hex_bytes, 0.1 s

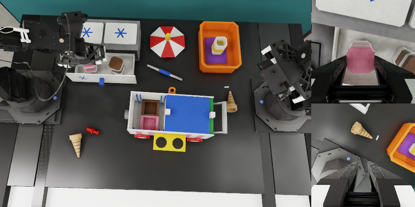R 315 559 211, -17 98 0, -47 -9 88, 17. L -235 706 343, -6 97 25, 99 3 15, 43. Camera 791, 1 97 26, 100 -1 0

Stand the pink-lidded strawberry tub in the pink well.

800800800800800800B5E81A8206D57F8806821FFF
